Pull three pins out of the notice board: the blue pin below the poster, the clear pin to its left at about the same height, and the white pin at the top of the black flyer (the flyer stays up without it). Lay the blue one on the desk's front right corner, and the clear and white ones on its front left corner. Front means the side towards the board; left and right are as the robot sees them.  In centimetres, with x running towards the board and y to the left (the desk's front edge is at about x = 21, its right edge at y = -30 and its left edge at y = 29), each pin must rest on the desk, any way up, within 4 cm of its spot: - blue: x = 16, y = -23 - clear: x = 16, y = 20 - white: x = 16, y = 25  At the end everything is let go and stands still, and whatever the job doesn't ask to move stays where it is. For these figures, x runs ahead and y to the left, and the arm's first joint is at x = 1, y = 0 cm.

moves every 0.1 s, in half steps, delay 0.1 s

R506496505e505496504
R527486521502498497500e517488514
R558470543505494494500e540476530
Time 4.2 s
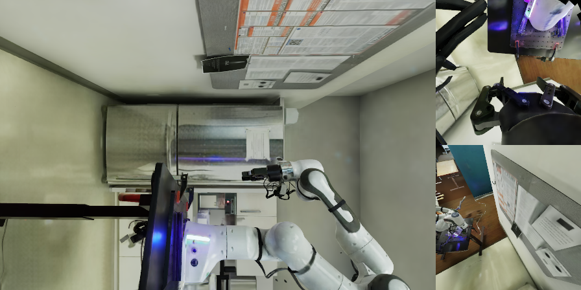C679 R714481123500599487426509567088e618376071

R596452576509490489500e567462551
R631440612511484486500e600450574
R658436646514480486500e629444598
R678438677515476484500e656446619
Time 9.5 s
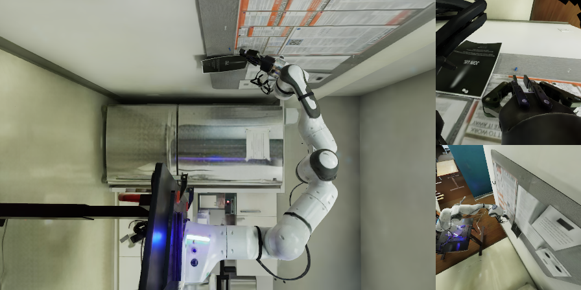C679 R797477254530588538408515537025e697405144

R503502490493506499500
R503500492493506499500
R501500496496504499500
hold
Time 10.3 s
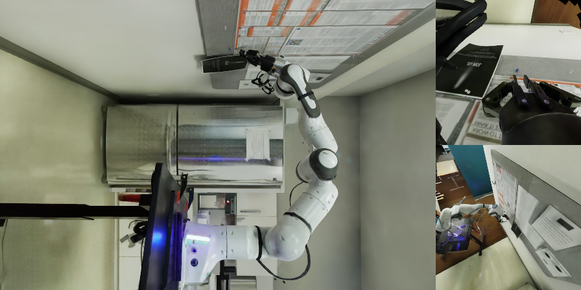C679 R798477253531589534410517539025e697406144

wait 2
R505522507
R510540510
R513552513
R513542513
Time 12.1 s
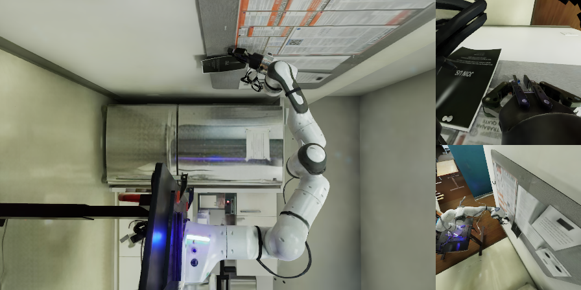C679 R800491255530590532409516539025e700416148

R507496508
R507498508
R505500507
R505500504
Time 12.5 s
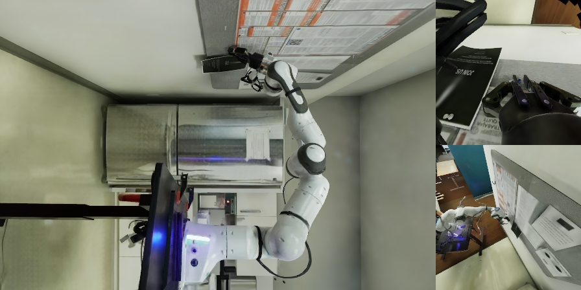C679 R801491255530589533410516540025e700416148

hold
hold
hold
hold
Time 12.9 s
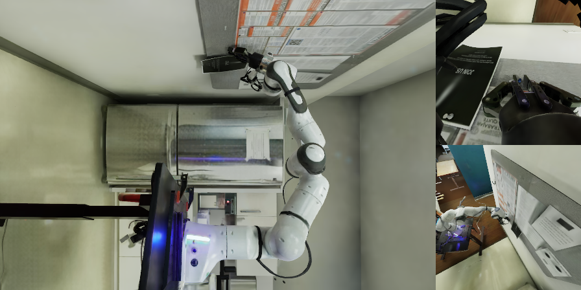C679 R801491256531589534410517540025e700417149

hold
R500500500500500500474
R500500500500500500474
R500500500500500500478
R500500500500500500487
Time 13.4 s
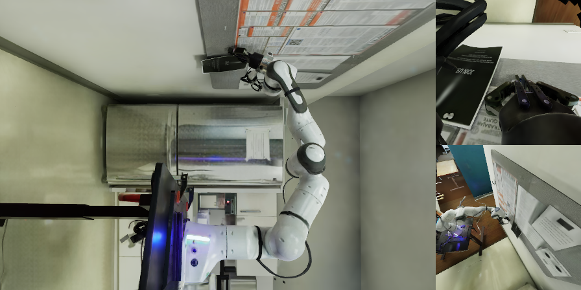C679 R801491256531589534410517540010e700417148

R501500498502500501492
R501500498502500501492
R495500481502500501492
R486500463
R474502436498498506492
R461504411494494511492
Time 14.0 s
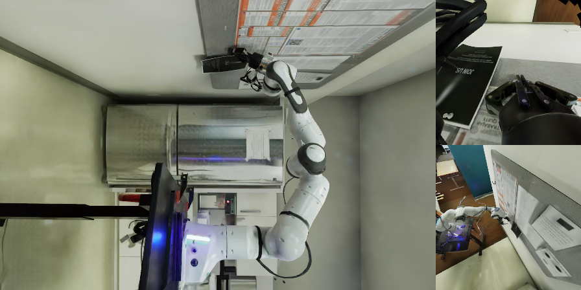C679 R801491256532588535410517540007e700415148

R459506406493494512492
R449506401493490515492
R433506404494488518492
R424508406494486521492
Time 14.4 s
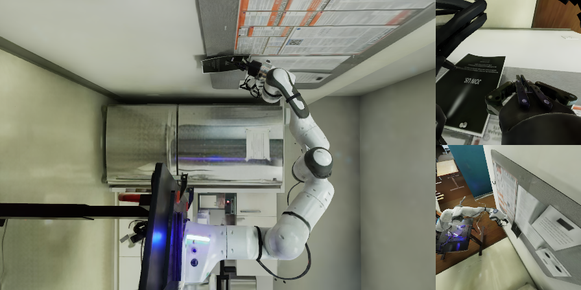C679 R801493245529590531409515539007e700408143

R420508401494486521492
R418510397493486522492
R418510397491486521492
R415510394491484521492
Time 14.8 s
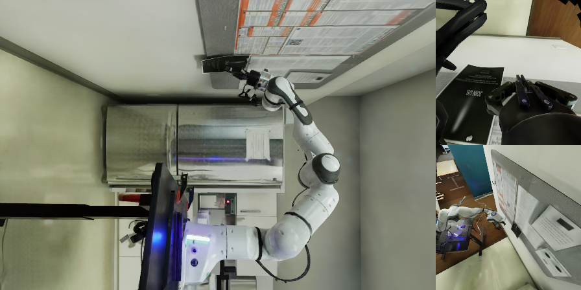C679 R796495232522593530407510536007e699401136

R412510395491484521492
R413510398492484519492
R414510396492486519492
R414510396494486518492
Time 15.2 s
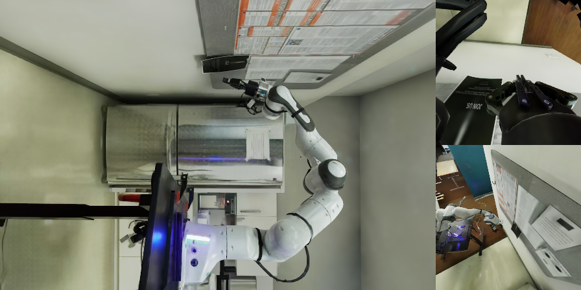C679 R791498219514595527405505532007e698394130

R414510399494486518492
R414508399495486516492
R414508399495486516492
R415508402496486515492
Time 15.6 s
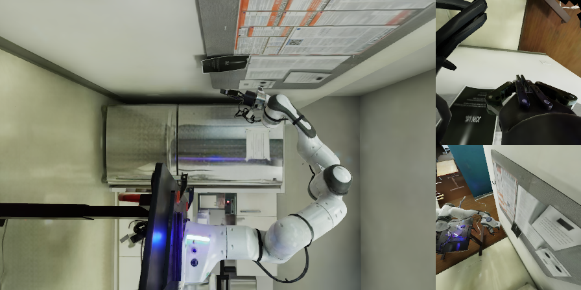C679 R785502206508597524404501529007e695389124

R416508400496486515492
R414508399497486513492
R415506402497488513492
R415506402497488513492
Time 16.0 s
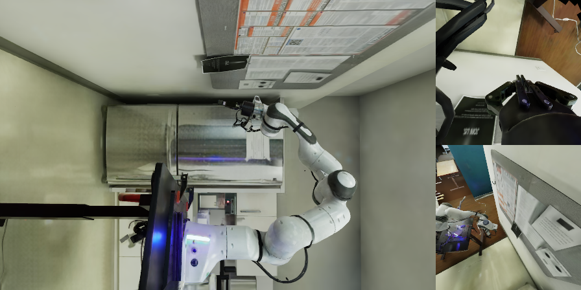C679 R780505192503598522404497526007e693385119

R413506403497488510492
R415506407497488510492
R415506407500488510492
R415506407500490510492
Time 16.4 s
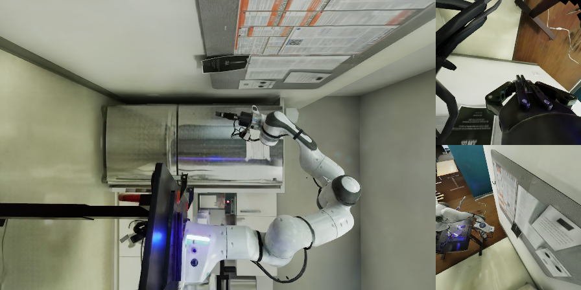C679 R774508179499598520403494524007e689381114

R418506407501490508492
R418506407499490507492
R418506407499490507492
R420506411501490506492
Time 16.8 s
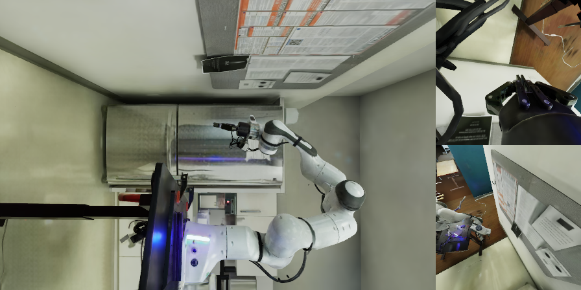C679 R767510166495598519403491522007e685378110

R418508410501492506492
R420508408501492506492
R421508409499492504492
R421508409500492503492
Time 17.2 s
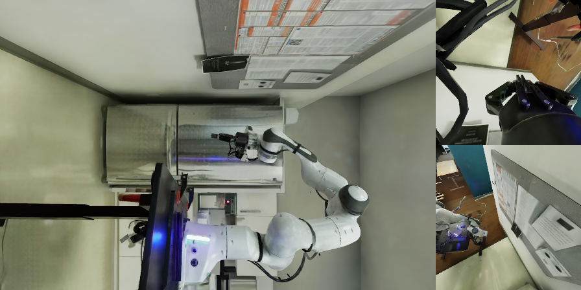C679 R760513154491598517403488520007e681375107

R420508411500492503492
R422508412500492503492
R422508412500494503492
R422508412500494503492
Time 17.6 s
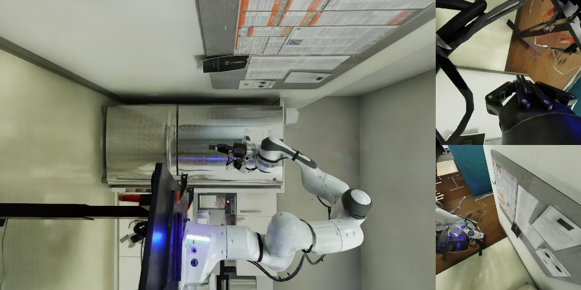C679 R753516141488598516403485518007e678373104

R422508415502494501492
R421508417502492501492
R419508415502492501492
R419508418502494501492
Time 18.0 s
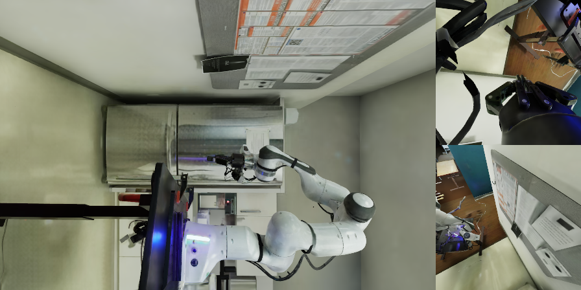C679 R746518129486598514403484517007e674372101

R421510417502494501492
R421510417502494501492
R422512418500494500492
R422514418500492500492
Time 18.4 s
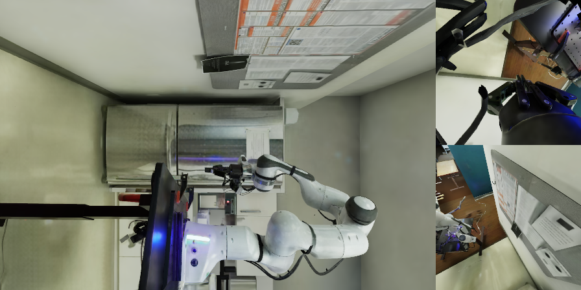C679 R739521117484598514403482517007e670370098

R421516417497492500492
R424516419497492500492
R424518419498494499492
R424522419498494499492
